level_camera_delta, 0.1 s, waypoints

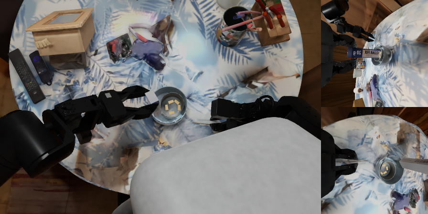R 182 814 120, -37 93 5, 11 0 99, 12. L -25 672 168, 75 57 33, -49 16 86, 38. Camera 870, 0 98 21, 100 0 0

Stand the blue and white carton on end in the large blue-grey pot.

R500500499500500500500 L517503496517521507485
